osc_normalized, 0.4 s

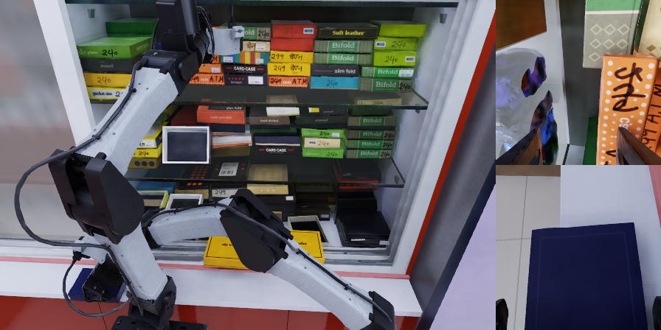R 107 411 36, -2 66 -75, 100 4 0, 97. L 387 183 585, 98 9 17, 17 0 -99, 49. Camera -383 -9 664, 87 9 -49, 11 -99 0

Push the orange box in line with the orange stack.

[-0.001, -0.001, -0.010, 0.000, 0.000, 0.000, -1.00, 0.070, 0.008, 0.005, 0.000, 0.000, 0.000, -0.02]
